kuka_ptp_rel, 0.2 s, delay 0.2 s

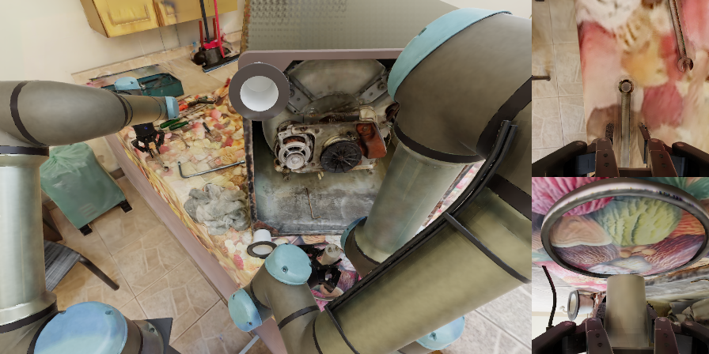R joints 16 -94 -143 -97 75 172, 182 -203 72, 50 -76 -41, 83 55 -2, 42. L joints 88 -45 74 -119 -90 144, 743 424 22, 0 0 -100, 58 -82 0, 29. Camera -121 2 717, 70 -5 -72, -8 -100 0

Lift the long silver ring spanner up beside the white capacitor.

R: PTP_REL {A1 -0.05, A2 -0.89, A3 -0.22, A4 1.22, A5 -0.09, A6 -0.25}
R: GRIP(1.7)
L: GRIP(28.4)
